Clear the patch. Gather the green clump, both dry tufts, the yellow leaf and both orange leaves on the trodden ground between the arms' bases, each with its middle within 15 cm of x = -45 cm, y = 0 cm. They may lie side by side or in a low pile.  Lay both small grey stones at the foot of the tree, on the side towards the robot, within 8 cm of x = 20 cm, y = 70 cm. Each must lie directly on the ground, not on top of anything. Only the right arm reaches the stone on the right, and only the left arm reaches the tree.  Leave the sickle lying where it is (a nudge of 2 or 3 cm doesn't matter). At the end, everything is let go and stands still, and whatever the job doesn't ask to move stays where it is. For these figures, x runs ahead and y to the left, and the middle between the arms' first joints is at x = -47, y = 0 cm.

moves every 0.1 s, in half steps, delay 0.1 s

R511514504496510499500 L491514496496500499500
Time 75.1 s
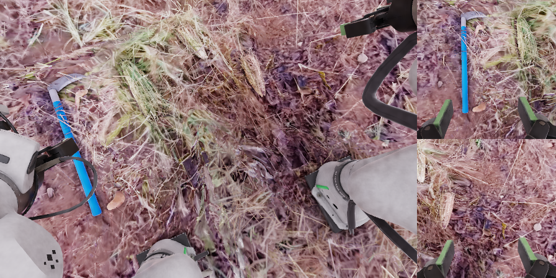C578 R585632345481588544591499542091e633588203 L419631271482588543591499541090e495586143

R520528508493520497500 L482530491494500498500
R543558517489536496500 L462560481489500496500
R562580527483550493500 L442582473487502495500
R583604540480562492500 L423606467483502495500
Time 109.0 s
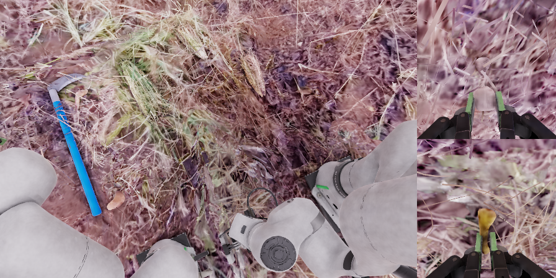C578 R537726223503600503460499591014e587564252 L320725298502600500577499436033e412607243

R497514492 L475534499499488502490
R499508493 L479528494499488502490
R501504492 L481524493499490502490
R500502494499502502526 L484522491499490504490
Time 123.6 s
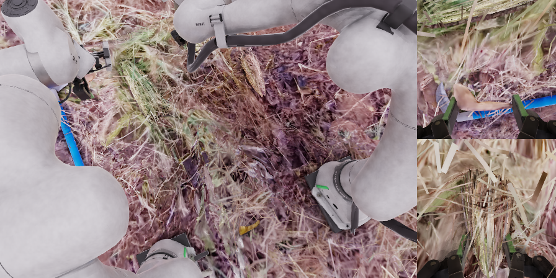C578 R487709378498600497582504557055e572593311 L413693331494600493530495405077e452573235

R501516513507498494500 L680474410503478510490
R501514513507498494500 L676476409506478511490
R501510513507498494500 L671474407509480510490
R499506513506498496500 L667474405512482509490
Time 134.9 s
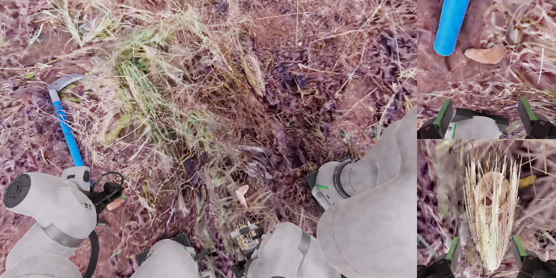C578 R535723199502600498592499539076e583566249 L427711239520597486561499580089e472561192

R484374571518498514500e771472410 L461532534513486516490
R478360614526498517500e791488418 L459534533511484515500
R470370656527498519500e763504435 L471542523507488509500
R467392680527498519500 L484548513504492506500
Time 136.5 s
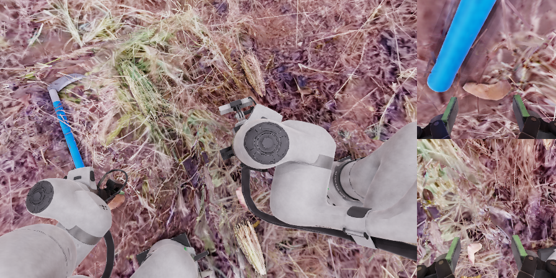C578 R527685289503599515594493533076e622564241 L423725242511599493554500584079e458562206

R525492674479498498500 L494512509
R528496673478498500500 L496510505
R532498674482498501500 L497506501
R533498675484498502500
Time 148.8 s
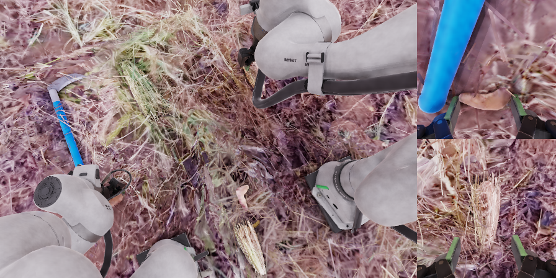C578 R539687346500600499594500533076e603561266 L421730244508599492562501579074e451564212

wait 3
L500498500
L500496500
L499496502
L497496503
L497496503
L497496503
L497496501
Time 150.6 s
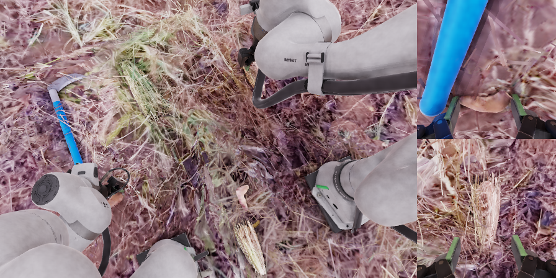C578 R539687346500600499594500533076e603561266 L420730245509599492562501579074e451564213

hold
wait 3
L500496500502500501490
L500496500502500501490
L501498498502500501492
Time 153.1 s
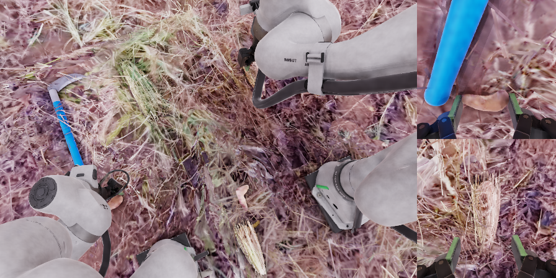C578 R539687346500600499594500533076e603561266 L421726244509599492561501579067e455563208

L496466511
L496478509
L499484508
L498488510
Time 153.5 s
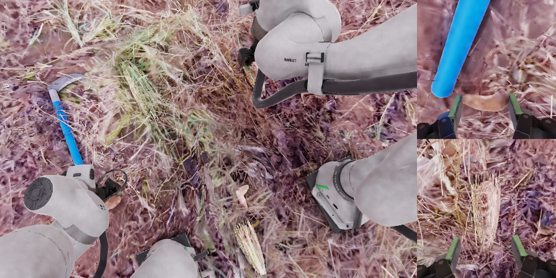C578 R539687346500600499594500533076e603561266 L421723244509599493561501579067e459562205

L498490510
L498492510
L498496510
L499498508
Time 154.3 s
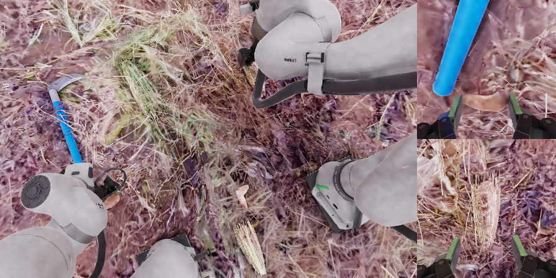C578 R539687346500600499594500533076e603561266 L420721245508599493562501578067e461561204

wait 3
R499514502 L508488507500506500500
R497528503 L514472514500514500500
R496554505503500499500 L527442528501524503500
R493578506 L538412539503534503500
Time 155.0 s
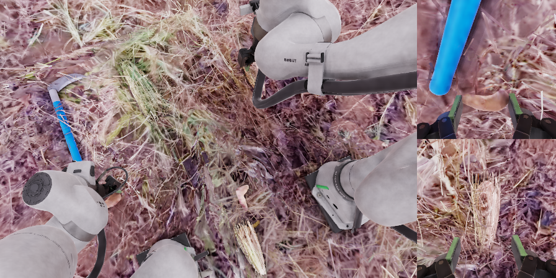C578 R539688346500600499594500533076e602562267 L422720247509599491566501575067e464561201

R493586508503500499487 L555384550505542504500
R493582508503502499487 L568366557507548505500
R494568509502502501479 L587376567509552506500
R494556509504502501489 L604394574509554506500
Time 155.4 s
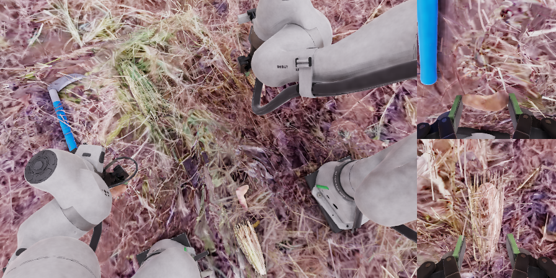C578 R539698346501600499594500534062e599563272 L432704256507599490581500559067e475562189

R494544509504502501490 L622420572507554503500
R495538507 L631442572506554502500
R495532507 L636454565504554501500
R496530505 L638460559504554501500
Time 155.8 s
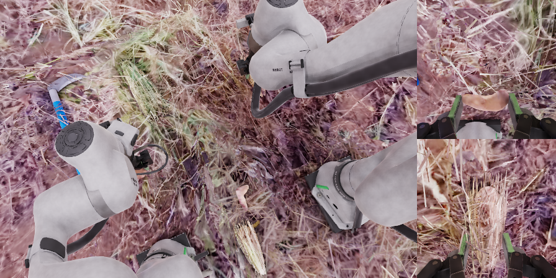C578 R539702346501600499594500534051e596563275 L453693268503600492594500535067e481564177

R496528505 L642462548504552500500
R496528505 L645462541503552499500
R496524505 L649466527503552499500
R496520505 L650470517503552499500
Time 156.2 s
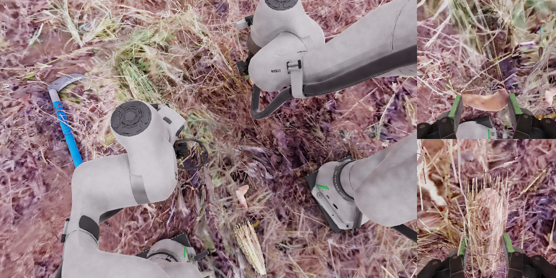C578 R539703347501600499594500534051e595564276 L477688275501600493600500509067e480564174

R496518505 L651480500503552499500
R496516505 L652490487503552499500
R497514503 L649506473503552499500
R499510502 L648518464503552499500
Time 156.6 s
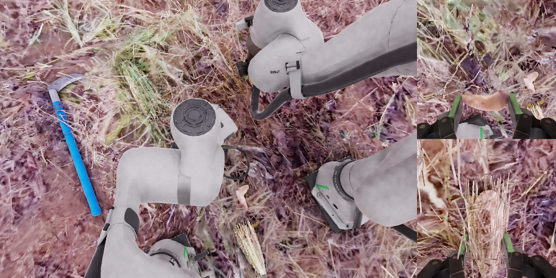C578 R538705347500600500594500533051e595564277 L502685272500600495598499482067e479565172

R500506500500502500463 L638544456503552499500
R500502500500500500463 L632566456503554497500
R500498500500500500466 L622590454501552496500
R500498500500500500476 L614606451501552496500
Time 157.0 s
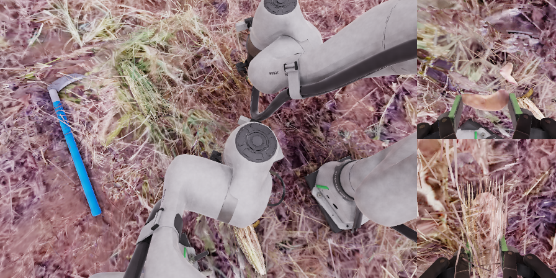C578 R538706347500600500594500533035e594565277 L523690263498600497590501456067e478564176

R498498499500500500479 L602624450500552496500
R500498500500500500479 L594638449500552494500
R500498500500500500479 L575642459500554496500
L562642464498552495500
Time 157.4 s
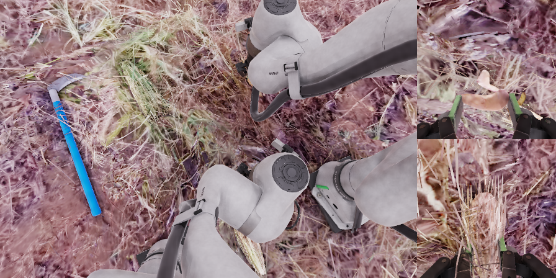C578 R538706347500600500594500533035e594565277 L537707255497600500574502433066e482563192

L548626478495550491500
L540612486492548488500
L533586494490542487500
L524568499492536488500
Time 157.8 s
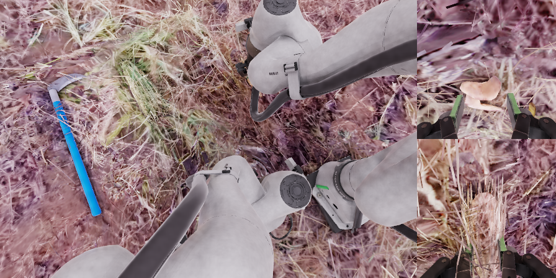C578 R538706347500600500594500533035e594565277 L541722251497600500553502415064e484565215

L522548500495526491500
L519534501499522493500
L517522500500514494500
L514516501500508494500
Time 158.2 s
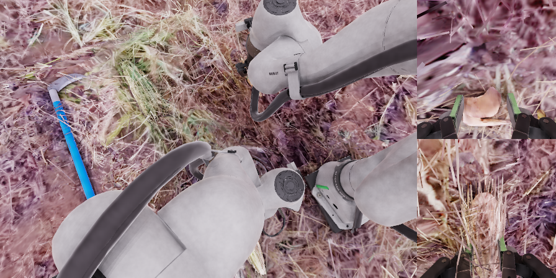C578 R538706347500600500594500533035e594565277 L542728251498600498541499409064e485569226

L514514501500502494500
L514514501499500493500
L514512501499500493527
L514512501499500493527
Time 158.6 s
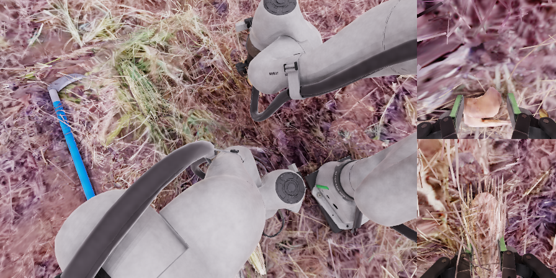C578 R538706347500600500594500533035e594565277 L542728251497600499540500408066e486569226

L514512501499500493524
L510512502499500493515
L506510502498498495507
L504506501
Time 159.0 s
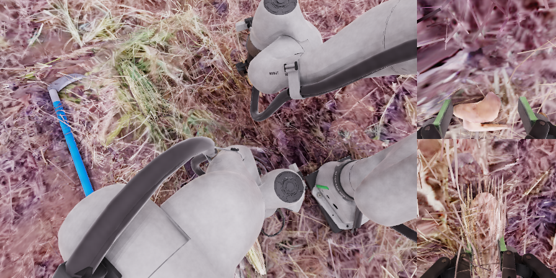C578 R538706347500600500595500533035e594565277 L544729251500600498540498408090e486570228

hold
hold
hold
L499482504502498501500
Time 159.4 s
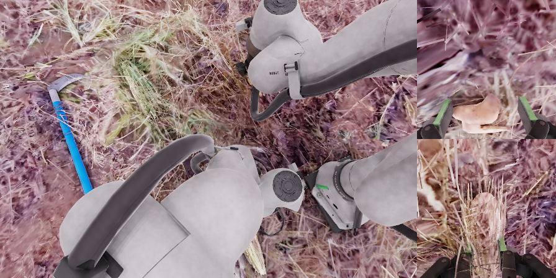C578 R538706347500600501595500533035e594564277 L544729251500600498541498409090e486570228

L496464505502494501500
L486430514506480502500
L466398525510472506500
L426366544517464516500
L390346555523458522500
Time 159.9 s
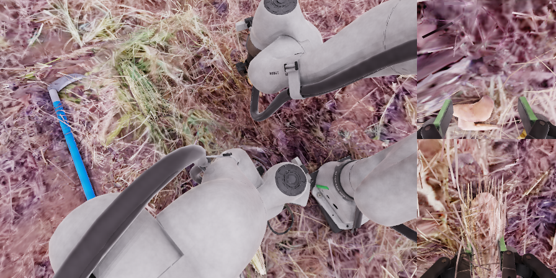C578 R538706347500600501594500533035e594564277 L547720253504600495554494416090e484567217

L358338564526454526493
L343334569528452526493
L331344568525450523495
L326358564520450519500
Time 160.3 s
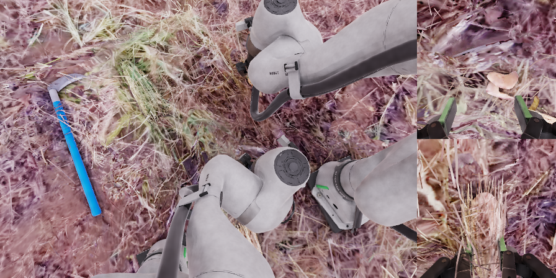C578 R538706347500600501594500533035e594564277 L530699266493600505573508432083e483563187

L312398565515446517500
L304432566511444515500
L299468571506442511500
L305488573501442509500
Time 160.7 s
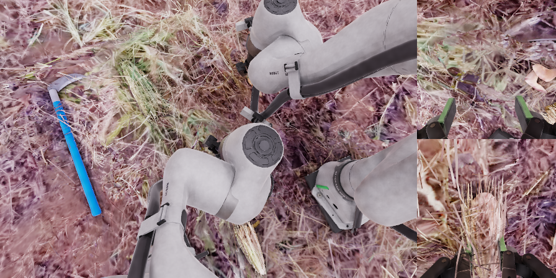C578 R538706347500600501594500533035e594564277 L505685279486599510587517455084e483565174

L322500579497442503500
L341504590496442499500
R499482497 L369506607495444491500
R499464497 L386510618494444487500
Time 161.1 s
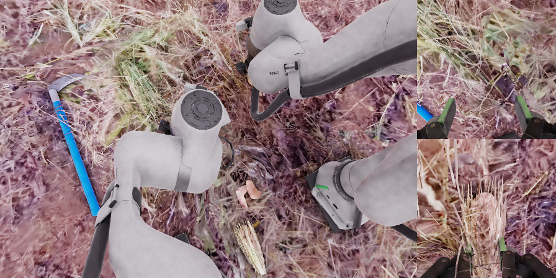C578 R538706347500600500594500533035e595564276 L477684292482598506597518482084e484564184

R496428490 L406512628495444481500
R493400480 L417514637496444479500
R486384445502498501490 L426514643496444477500
R479380412 L429514644496446477500
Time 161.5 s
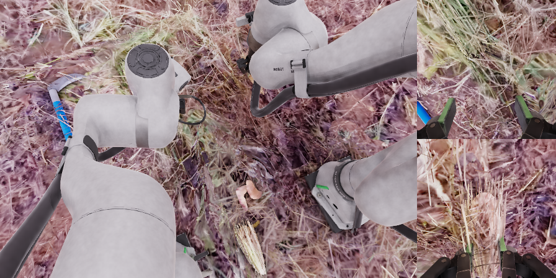C578 R538695345501600500594500533035e600562270 L462684311489599503599511510084e474562205

R470412372 L428516642496446479500
R468450343502498501490 L424518637495444481500
R468486326 L429536618495450485500
R469506320 L436554600494454489500
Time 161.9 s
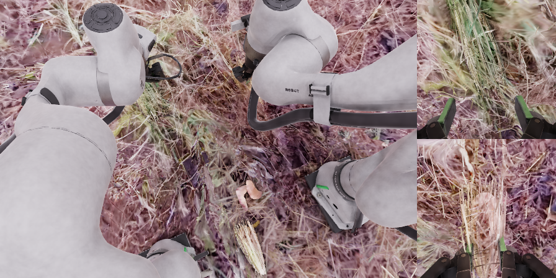C578 R532683326502600501593498536035e609561256 L448687332497600503593502537084e459567224

R468514321499500504490 L457564569495466491500
R467514323 L477564547494474493500
R466512327498502506490 L494546530495484496500
R465512329498502506490 L504526521498492499500
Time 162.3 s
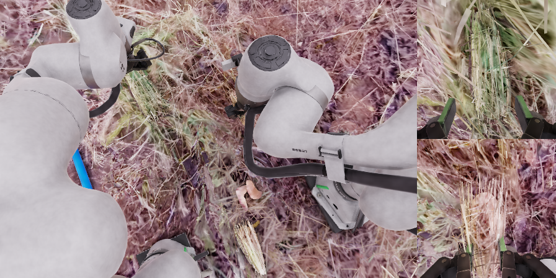C578 R527685300503600501593497537035e615562248 L441699340500600500586500551084e449574236

R464518331498502506490 L509504514
R464524331498502506490 L510488508
R463538334498502506490 L509480506
R460548337497502507490 L507478503
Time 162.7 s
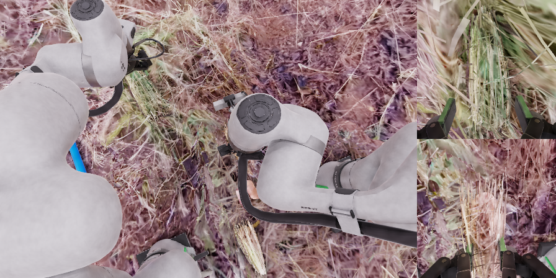C578 R522687275503600502592496538035e619563244 L441702341501600499585500553084e447577239

R458564341497502507490 L508480501
R455576342496502505490 L509482499
R456594347492502503490 L508482497
R455608348490502503490 L504484495
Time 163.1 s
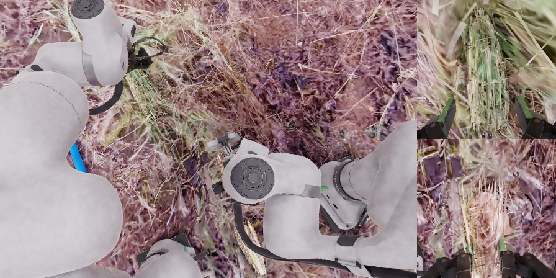C578 R518695254501600505592497540035e614562244 L441702342500600500585500552084e448576239

R457620371488502502490 L501486492
R460626391489502500490 L499490491
R465618421487502499490 L500494489
R467608442486502499490 L502498490
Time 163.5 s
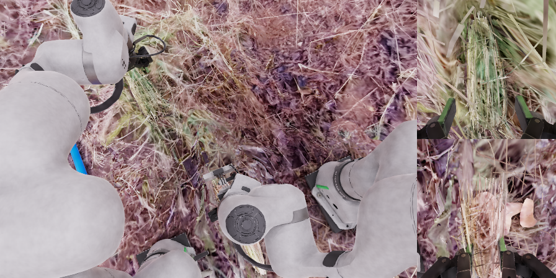C578 R516710239499600507591498541035e597563250 L441700343500600500585500552084e448576239

R472586457484504498490 L504502491
R475568466486504499490 L503504493
R478550474487504499490 L504502495
R480538475491504501490
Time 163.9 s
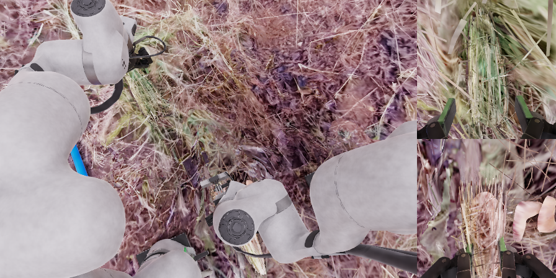C578 R514720237501600504591497541035e582565258 L442700341500600499585501552084e449576238

R484526476493502501490
R486520475492502503490
R488514476492502503490
R489512478492502503490
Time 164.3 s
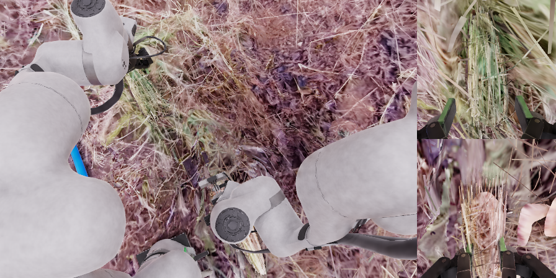C578 R514723236501600503591498541035e578567260 L442700341500600500585500553084e449575238

R488510480493502501536
R488510480493502501536
R492508482495502502536
R494508487496502500526
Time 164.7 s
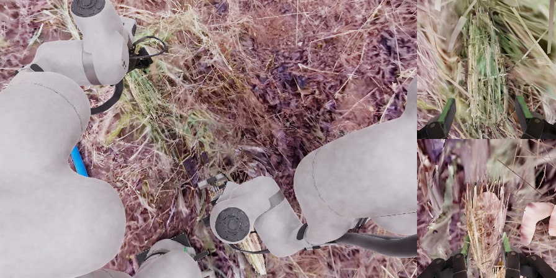C578 R513723235500600501591499541055e577568261 L442700341500600500585500553084e449575238

R499504493497502501516
R498502499500502500507
hold
hold
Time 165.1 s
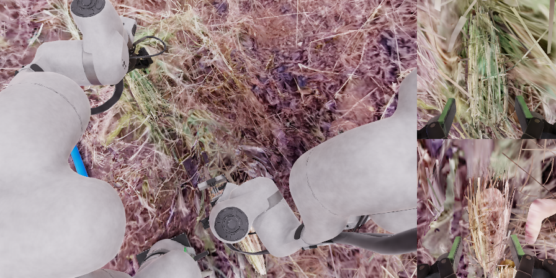C578 R512724234500600500592500540071e575568261 L442700341500600500585500553084e449575238

hold
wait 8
R502480501 L499516502
R502462501 L501532503
R502424505500496500500 L500556504
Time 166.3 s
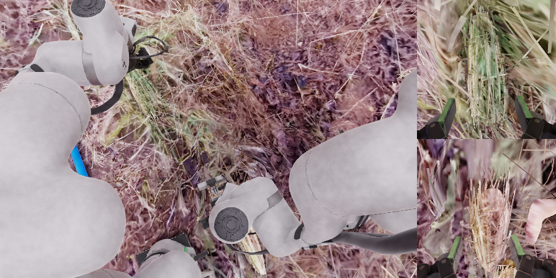C578 R512723233500600500592500539071e578567260 L442700341500600500585500553084e448576239

R504392512500494500500 L500578506
R511368554504492501500 L498582510500500500493
R519356592506490502500 L496580511500500500492
R533370634507490505500 L495566513501500503487
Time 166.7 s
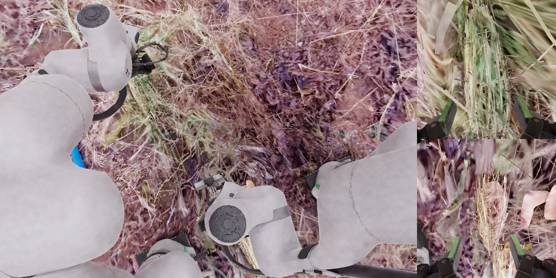C578 R511708236502600498591499541071e593563252 L443709340502600500585499552076e447578241

R544388660505490504500 L495552513501500503493
R556410671503490503500 L495540513501498503495
R565426670501490503500 L495534513
R571442666499490502500 L495528513
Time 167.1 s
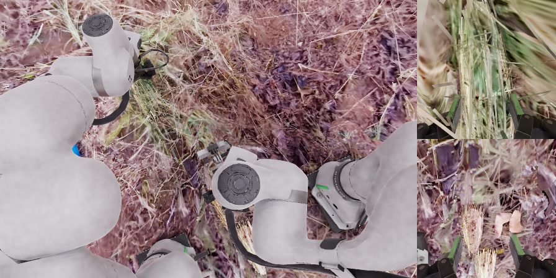C578 R516692260501600501590499544071e613562244 L443715340502600500586498552069e446581244

R577450664497490501500 L493528512
R584456663499490502500 L494528510
R590458663500490500500 L494526510
R598460658500490500500 L494524510
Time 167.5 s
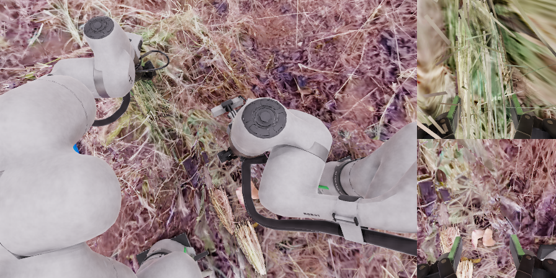C578 R526684285500600500589500546071e622564241 L443717340503600500586498551069e445582245

R604460654500490500500 L492520510
R612460646500488500500 L491518512
R616460641500488500500 L491516512
R621460634500488500500 L493514512
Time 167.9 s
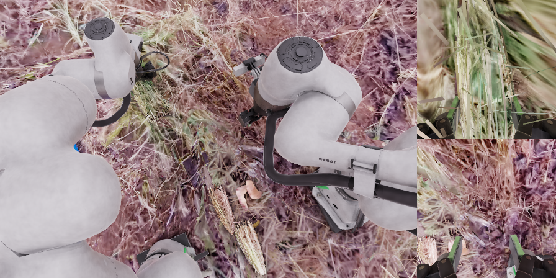C578 R541678308500600500587500549071e626565239 L443718340502600500586498552069e445582246

R624458631500488500500 L496512511
R628456627500488500500e493504480 L496510509499498502466
R632456622500490500500e486500486 L497506507499500502466
R629458610501490498500 L498502506500500500468
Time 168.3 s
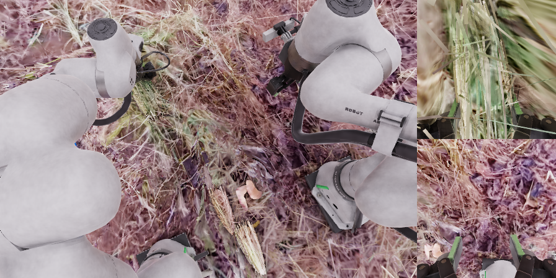C578 R559672327499600501586500552071e628566237 L442719341501600500585500553058e445583247

R624460599499490497500 L501500503500500500477
R604466580499490497500 L502502501500500500479
R587472567498490499500 L502502501500500500479
R564482549498492499500 L502502501500500500479
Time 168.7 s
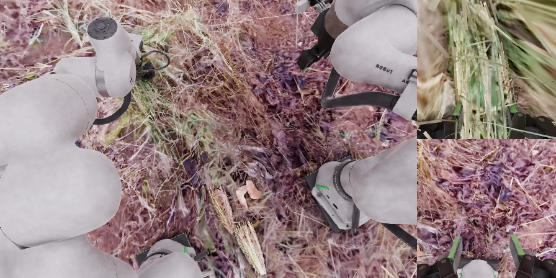C578 R576666340499600502585500553071e628566236 L442719342500600500585500553057e445583247

R548490536497494497500
R529498525497494497500
R517502517497494497500
R510504513497494497500
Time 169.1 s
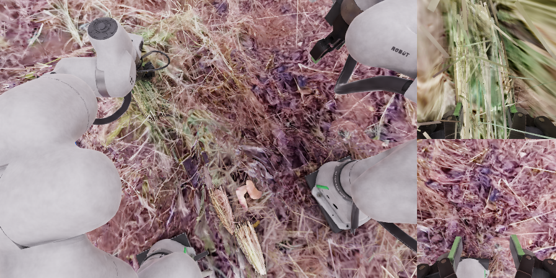C578 R581665343499600501584500554071e627566236 L442719342500600500585500553057e445583247

R509504510497494497500
R509502510499494497500
R507502509
R504500506
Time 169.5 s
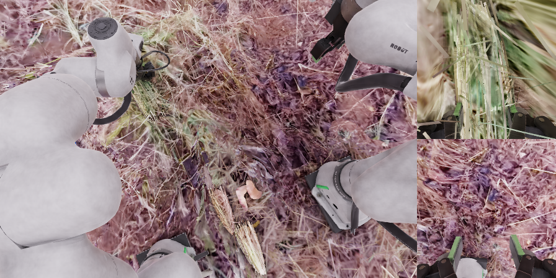C578 R582665344500600501583500555071e626565237 L442719342500600500585500553057e445583247

hold
hold
hold
hold
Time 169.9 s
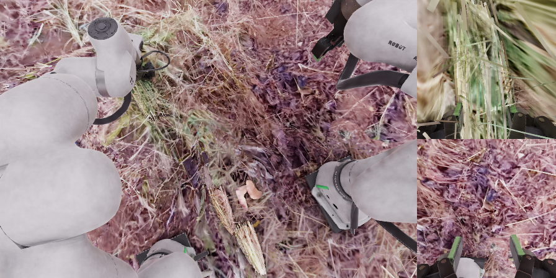C578 R582665345501600501583499556071e625565238 L442719342500600500585500553057e445584247

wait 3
L501482498
L503464497499496502490
L508428490499492504490
L514392482498486506490
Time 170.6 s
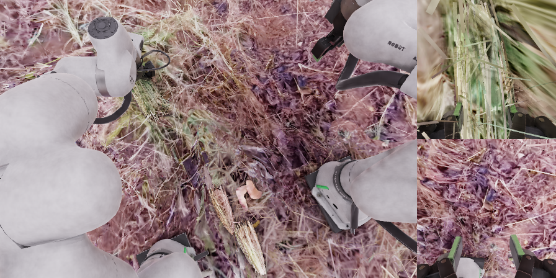C578 R582665345501600501583499556071e625565238 L442718343500600501585500553057e446582246

L530354458496480509490
L543326435497474512490
L566328406499470514490
L581344377500466517490
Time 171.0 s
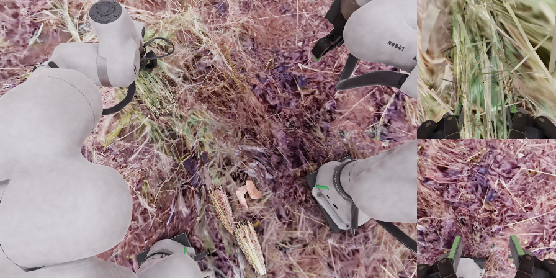C578 R582665345501600501583499556071e625565238 L449701343496600501578502562057e453575239

L597388354499464519490
L606426338501462520490
L610456333503460519490
L609472330506460517490
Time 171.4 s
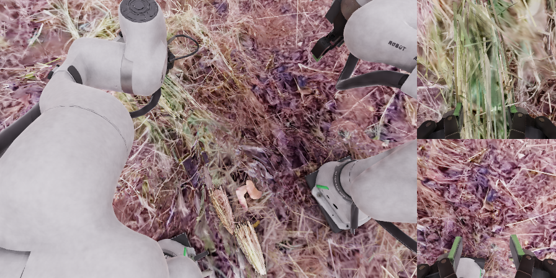C578 R582665345500600501583499556071e625565238 L467688328488599501566507575057e465566223

L603478334510464517490
L599478339513466516490
L597478345516470515490
L592480350519474512490
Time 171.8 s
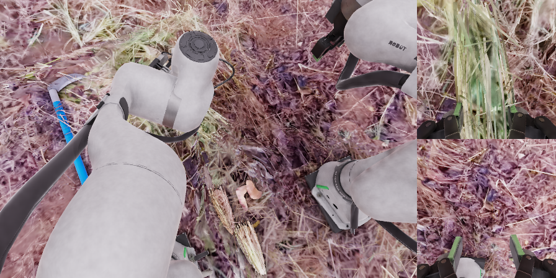C578 R582665345500600501583499556071e626565237 L488687308482598501553509584057e475562206

L591482353520482510490
L588484356520486508490
L584488361517494505490
L582494365516500502490
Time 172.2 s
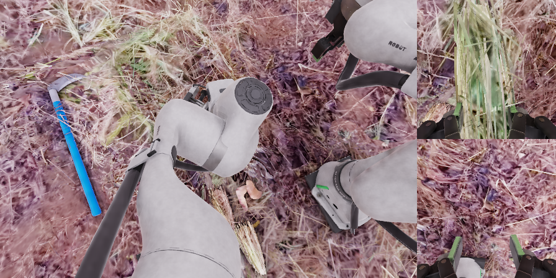C578 R582665345500600501583499556071e626565237 L508686288481598506548504588057e481562189

L580508370513508499490
L580520375512512498490
L580534381509518495490
L580544386505524493490
